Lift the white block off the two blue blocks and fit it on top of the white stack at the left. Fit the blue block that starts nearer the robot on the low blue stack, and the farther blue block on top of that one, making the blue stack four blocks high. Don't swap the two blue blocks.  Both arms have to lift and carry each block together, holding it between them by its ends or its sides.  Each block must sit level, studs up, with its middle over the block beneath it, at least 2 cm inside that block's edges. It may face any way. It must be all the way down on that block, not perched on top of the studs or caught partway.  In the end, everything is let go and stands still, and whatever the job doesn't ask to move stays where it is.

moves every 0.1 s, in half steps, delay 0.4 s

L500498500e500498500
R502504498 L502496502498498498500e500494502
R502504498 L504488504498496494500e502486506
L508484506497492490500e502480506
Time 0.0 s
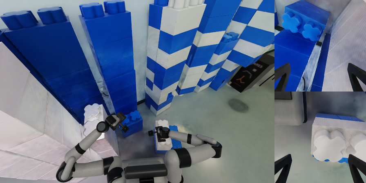C550 R547767334500600497493503600089e606679286 L459711346498596529432520430089e401684263

L509468511499490488500e504472508
L511460511497488486500e504466508
L511452511497486484500e506460506
L513444511499484482500e506452504
L516436509497482480500e508448500
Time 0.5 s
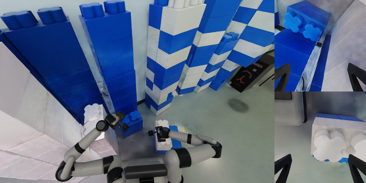C550 R547767334500600497493503600089e606679286 L460708346501596529435522427089e401681264

L516424507499480480500e510444499
L516420505499478478500e512440493
L514418499497476478500e515438487
L516408493497474476500e517436481
L517404489499472474500e520436473
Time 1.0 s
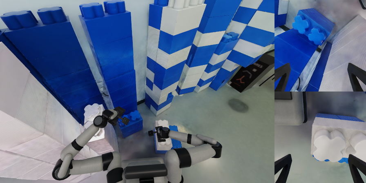C550 R547767334500600497493503600089e606679286 L463695348512596526450529418089e402671264

L517406483499472474500e522438467
L520402473499472474500e524442461
L518402465497472474500e527444453
L516408459497472474500e527450447
L519410453498474472500e527456443
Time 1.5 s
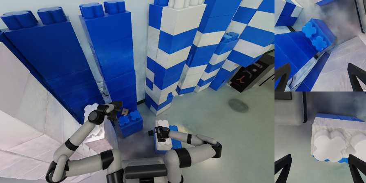C550 R547767334500600497493503600089e606679286 L466675346528592527477533409089e406657260

L521414445498474472500e527462439
L519422439498474472500e528470435
L518430435495478474500e526478433
L520434431495480474500e526484435
L520442429495480474500e524490435
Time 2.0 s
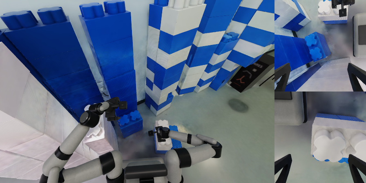C550 R547767334500600497493503600089e606679286 L471653336544584531506531405089e412645248

L518454429495482476500e521498437
L518458429495486478500e519504439
L518464431495488480500e519506445
L516474435495490480500e517510449
L513482441495492482500e513514455
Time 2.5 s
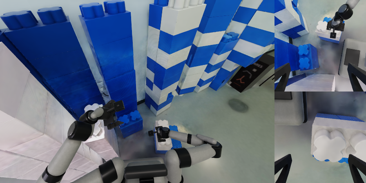C550 R547767334500600497493503600089e606679286 L477638319558574534530520407089e418641233

L511484447495494486500e512514463
L511486455497494488500e510512468
L506492464495494488500e507510474
L503496474496496492500e505508482
L501496486e505504488
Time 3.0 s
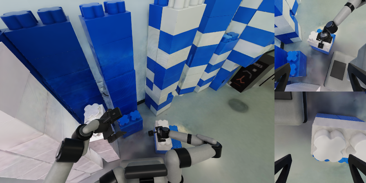C550 R547767334500600497493503600089e606679286 L481632303567565535539509408089e421643221

L498500496e502502496
L496502502
L496502502
L494502504
L494502504
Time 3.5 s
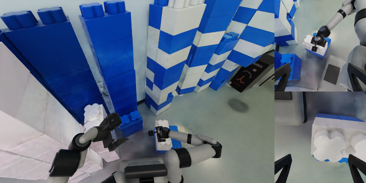C550 R547767334500600497493503600089e606679286 L483630296570562535541505409089e423645217

L496502504
L496502504
L496502504
L496502504
L494502504
L494502504
L496502504
L498502502
L496502504
L496502504
L496502504
L494502504
L494500504
L496500502
L496502502
L496502502
L496502502
L496502504
L496502504
L496502502
L496502502
R509520519498500504500 L526510499492512498500
R518538537495502510500 L556518497486526497500
R520534529496504508500 L546516499488522497500
R517532521496502508500 L542522500486522499500
R519536527493502510500 L554528495484524501500
R527532527496506506500e498508508 L550526495486524501500
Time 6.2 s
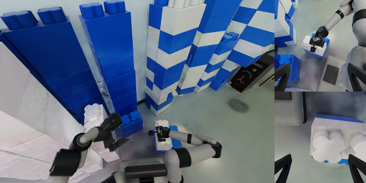C550 R548770336498600497493503600089e606680286 L487630295572562531537503407089e421645219

R523530519496504508500e498506506 L546532495486522503500
R519530521493502512500 L552536493486522505500
R528526530496504508500 L557536487484524505500
R531528518494506508500 L551540489484520507500
R527528512491504512500 L553546487485518509500e519488555
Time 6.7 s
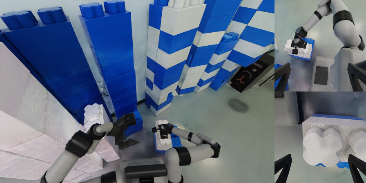C550 R555778342492599492496508600089e606684287 L499635294576564509517493402089e416643238

R533526516491506510500 L553550487485518509500e523486553
R537522514491506510500 L551552491487516511500
R536520510491504512500 L548554493487516511500
R540520510491506510500 L546560493483514511500
R526514505494504506500 L528536496490508505500e519492519
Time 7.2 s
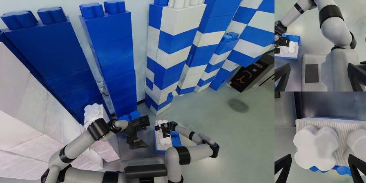C550 R562785348484598489498511599089e606687288 L512646291572568487501480402089e416641257

R524510505496504508500 L526538497492506506500e517492511
R526510507493502512500 L528550504492504508500
R545512511493506510500 L534568506487504509500
R530510502494504506500 L522544503492502506500
R524510499496504508500 L520544503492500504500
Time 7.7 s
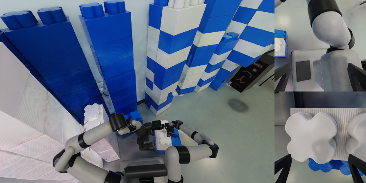C550 R571789351477596484501517599089e607689288 L522658289563572471492469405089e422640269

R532510504495502512500 L526554507490498503500
R548514507495504512500 L528572508486498505500
R530512502496504508500 L520544503492500504500
R520516497498502508500 L518544505492498502500
R518520499499500512500 L523556511490494499500
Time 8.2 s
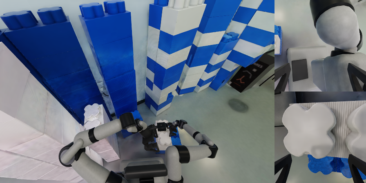C550 R578791353469593481501521598089e607692288 L527670291559573466493462408089e426639275

R536528498499504512500 L525572513486492501500e519508523
R524522493498502508500 L518544507490494499500e513502513
R517524491498502508500 L519544511494492500500
R508528494501500512500 L529554514494490498500
R523538489503502512500 L530572510490488499500
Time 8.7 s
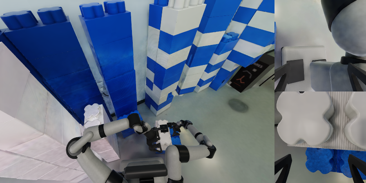C550 R587795354462590480501522598089e607697289 L533685292558572461496454411089e430641282

R515530485500502508500 L520542507492492500500
R509530484500502506500 L522542507494490500500
R503532486503500510500 L531554512494486498500
R513538485505502510500 L534572508492486498500
R511534479 L524544505494490498500
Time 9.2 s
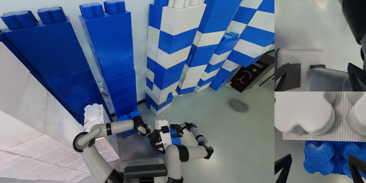C550 R594802351455587481502522598089e606703289 L539698294561569461502449414089e434643287

R503532478500502504500 L524542503496490500500e519510521
R501532482504502506500 L534552508498486498500
R509538480506504506500 L538570506498486500500
R509532478 L526542501498492498500
R501516488 L526544503500490500500
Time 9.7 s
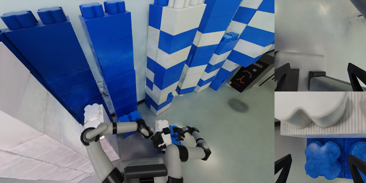C550 R596809347449584483502521598089e605710288 L546709296565567464509446416089e439647294

L534554508504488498500
R500496508 L538570502502488500500
R502496508 L524546499500492500500e522534531
R502496508 L524546505504494500500e525534527
R502496506 L530558510506492500500
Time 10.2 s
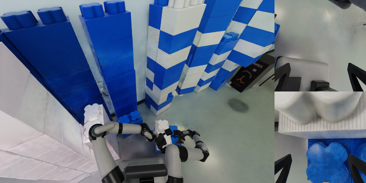C550 R597816343446583485503520598089e604715287 L554721299569566472516448416089e445651300

R500498506 L534572506508490500500
R500498506 L522546497504496500500
R500498506 L518548503506498500500e540510510
R500498506 L519564513510496503500e549510511
R500498506 L517580511512496505500
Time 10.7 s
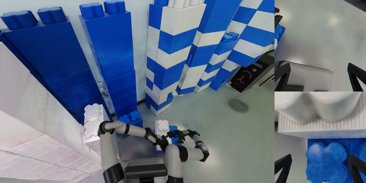C550 R597815343446583485503519598089e604715288 L562734300572567480523451416089e454658308

R500498506 L516544501506500502500
R500498506 L508550504506500502500
R500498504 L503566512510500505500e546512505
R500498504 L501584514512500507500e556516503
R502498504 L506548500506504504500
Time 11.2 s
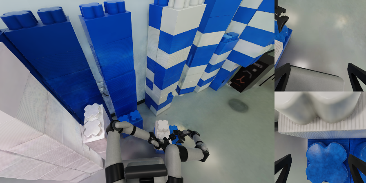C550 R597815343446583485503519598089e604715288 L568748302571569487526457413089e465663312

L502544506506504502500
L491562512508504504500
R500498504 L485580515510504509500e538528502
L494548502504504504500e532512498
L494544502504504504500
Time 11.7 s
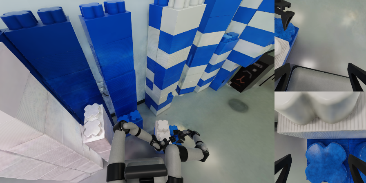C550 R597815343446583485503519598089e604715288 L569761305569572492527465410089e475667313

L481558513506504506500
L471576518507506510500
L484548507504504506500
L486544503504506506500
L473556509506508508500
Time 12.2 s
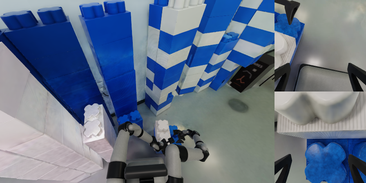C550 R597815344446583486503519598089e604715288 L566775309565576495525472407089e481672313

L459572514507508512500e487552509
L474546507502504508500e479544511
L469546508502502508500
L463550518503506510500
L451562517505508514500
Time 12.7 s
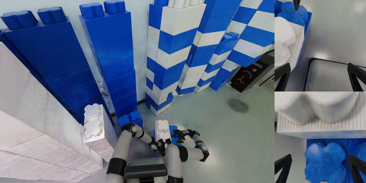C550 R597815344446583486502518598089e604715288 L561788313559581497522480404089e484679314

L464546502501506510500e472544506
L476534499500504506500e464544506
L474532507500500506500
L464536508501502510500
L470528506502502508500e474528503
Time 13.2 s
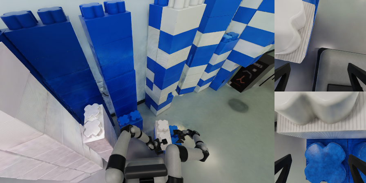C550 R597815344446583486502518598089e604715288 L553800317551586498519486403089e481687315

L474524501500504506500e468532502
L480520501
L480518499
L486514497500500504500
L486514501
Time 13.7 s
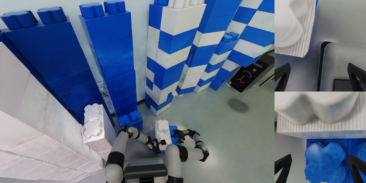C550 R597815344446583486502518598089e604715288 L548806319547588497516488402089e477693316

L484516501e476526499
L484516499500502504500e472528498
L484514499
L488512493
L494506496
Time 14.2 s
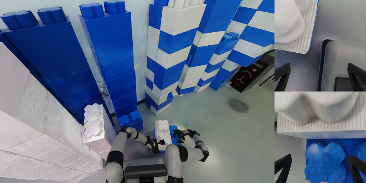C550 R597815344446583486502518598089e604715288 L546808320546589497516489402089e474696316

L494506496
L494504496
L494504496
L494504498
L494504498
L494504498
L494504498
L494504498
L496504496
L498504496
L498502496
hold
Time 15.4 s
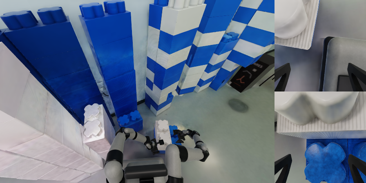C550 R597815344446583486502518598089e604715288 L544810321544590498516489402089e471699316

hold
R486518497500500502500 L510520497496498506500
R472536494498500504500 L520538497491496510500
R462544490 L532540496492496508500
R463546482 L539532488490496503500e525550487
R472532490 L535522488492498502500e515542489
R478522491 L525518491
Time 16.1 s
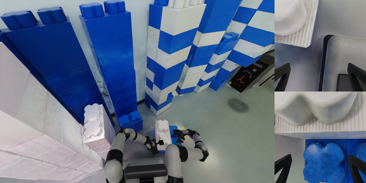C550 R596816345446583487502517598089e603716288 L544813321542591497518489402089e472701316

R484512493 L518510493
R486506491 L520500499
R488504491498500502500 L516496501500500498500
R487504489 L518494501502500494500
R487506487496498504500 L520492501502500494500
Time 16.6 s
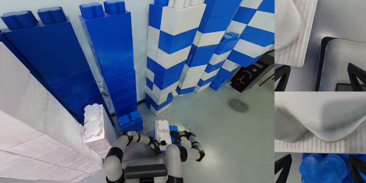C550 R589823344445582486502518598089e600721289 L550820319538592493521484403089e477710313

R483506485496498506500 L522490503502500494500
R475506485496496506500 L528486506502500492500
R469508480494494508500 L536482508505500490500e498508498
R461510476493492510500 L541478510505500488500e498508500
R453510473493490512500 L547474511505498486500
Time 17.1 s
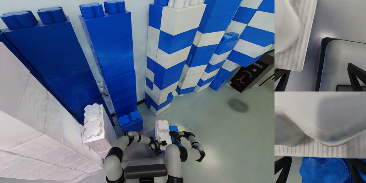C550 R588824344445583486502518598089e600720289 L550820319538592493520485403089e478711313

R448512469493490512500 L549472511507500484500
R442512467491488514500 L555468513507500484500
R432502466493486516500 L555458513507498484500
R422494466493486518500 L553448513507498484500
R408496463493486516500 L542448506505496486500
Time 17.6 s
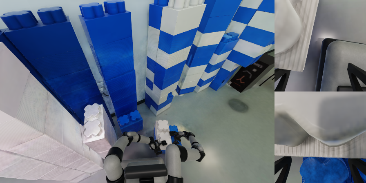C550 R589824343445582486502518598090e600720288 L551820320539592494520485403089e476712313

R400500462493486516500 L534452510507494488500
R390502458495484518500 L524458503505494490500
R382504453493484518500 L518462501504494492500
R378502453493484518500 L512464501504494492500
R376500451493482520500 L510468501504494492500
